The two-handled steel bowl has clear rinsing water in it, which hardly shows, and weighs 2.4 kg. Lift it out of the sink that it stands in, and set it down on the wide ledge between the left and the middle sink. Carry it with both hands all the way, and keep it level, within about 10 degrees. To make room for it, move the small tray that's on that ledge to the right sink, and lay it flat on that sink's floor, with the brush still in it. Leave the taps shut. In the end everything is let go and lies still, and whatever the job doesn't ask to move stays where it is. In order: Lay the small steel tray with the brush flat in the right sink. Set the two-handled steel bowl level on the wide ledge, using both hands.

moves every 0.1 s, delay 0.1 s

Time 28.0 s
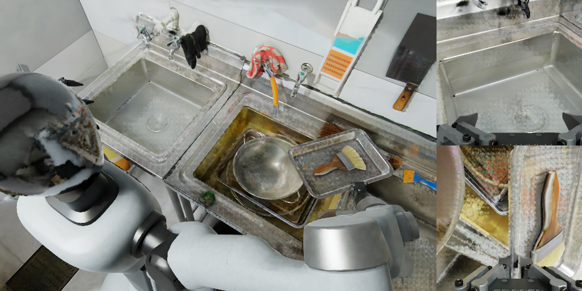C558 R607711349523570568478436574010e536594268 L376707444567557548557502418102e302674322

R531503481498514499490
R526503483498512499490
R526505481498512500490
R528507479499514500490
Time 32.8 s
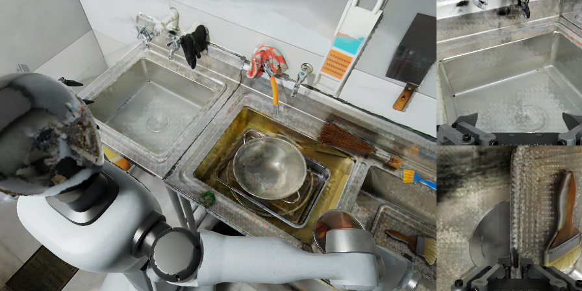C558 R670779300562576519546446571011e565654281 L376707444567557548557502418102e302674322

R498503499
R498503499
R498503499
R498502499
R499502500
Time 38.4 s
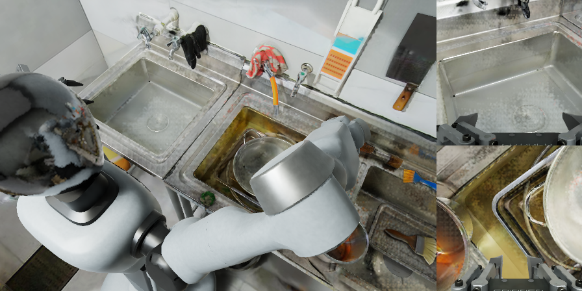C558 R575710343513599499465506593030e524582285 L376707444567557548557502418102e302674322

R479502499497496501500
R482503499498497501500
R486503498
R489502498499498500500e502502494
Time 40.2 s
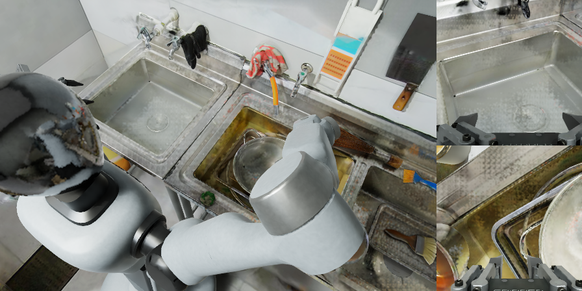C558 R561712341513599494458511590030e524582281 L376707444567557548556504417102e302674324

L513502513506509508500e493494525
L518503516508511511500e493491532
L523504519510514513500e493490539
L530503521513517514500e495488547
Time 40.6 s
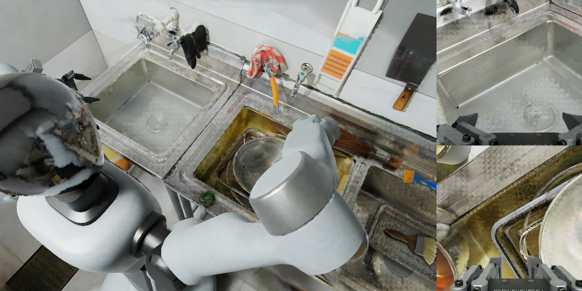C558 R561712341513599494458511590030e524582281 L383707450565562544542520411102e300671335

L535504522514520516500e498486552
L542504521515523517500e501485559
L550503520517525517500e507485563
L556504517518527517500e513484565
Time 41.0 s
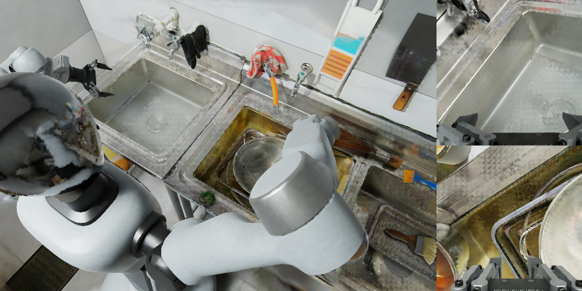C558 R561712341513599494458511590030e524582281 L399709460562568539505546412102e300665358

L563504512518529517500e519483567
L568504507519531517500e526484568
L573505501520533516500e533485566
L576507494520533516500e540485563
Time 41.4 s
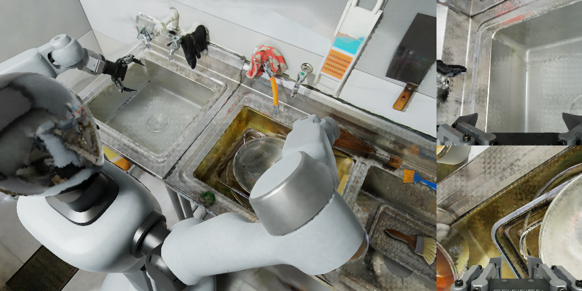C558 R561712341513599494458511590030e524582281 L426710465560573533456564438102e309659386

L578508487521534515500e546487560
L579508480521535514500e552488555
L577510473520535513500e556489550
L574510467520534512500e560491544
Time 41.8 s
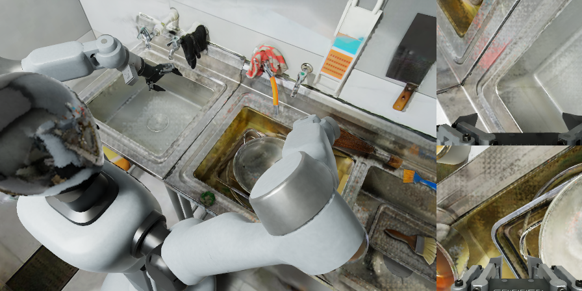C558 R561712341513599494458511590030e524582281 L459713459558577526422562492102e329653411

L570512463519533511500e562493537
L567512458518532510500e563495531
L561512457518530509500e562496525
L555511455517528508500e560498518
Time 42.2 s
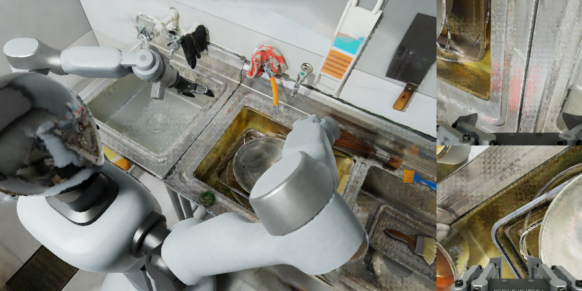C558 R561712341513599494458511590030e524582281 L489717443557579521423543547102e354650426

L549510456516525507500e556499513
L543509458515523506500e551500508
L536507462513520504500e544500505
L529506467510516503500e537500502
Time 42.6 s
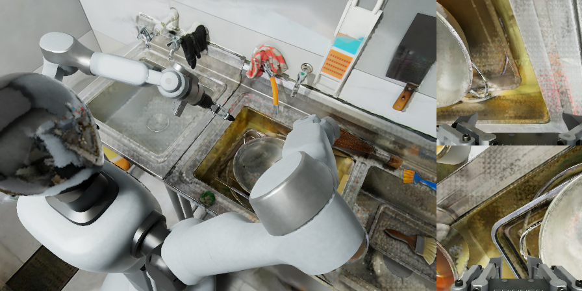C558 R561712341513599494458511590030e524582281 L509720425557580519444522580102e377650431

L522505473508513503500e530501500
L516504480506509502500e522501500
L509502489504505501500e512501500
L503501497e504500500
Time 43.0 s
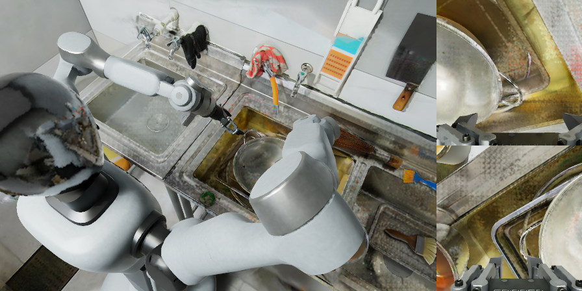C558 R561712341513599494458511590030e524582281 L518721415558580518457511590102e388650432

hold
hold
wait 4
R501512502501498501500 L507511504499501501460
R501525504503497503500 L513521508499502502460
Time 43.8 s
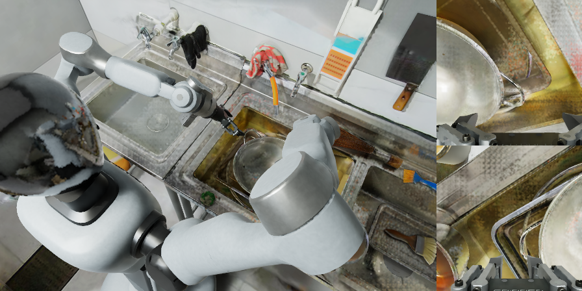C558 R562713341513599494457511590030e525583281 L519722414558580518459510591097e390650432

R500532503502499503500 L514528511499501502460
R500529501 L514524510500500501460e517495498
R500522501 L509519508500499501467e514489498
R500517501 L508512508500499500480
